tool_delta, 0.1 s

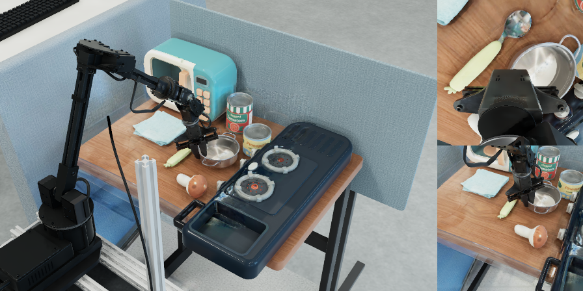R -36 817 1037, 21 98 5, 96 -21 20, 8. Camera 841, 1 61 79, 100 -1 0

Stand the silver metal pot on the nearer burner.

R499504490500500501492
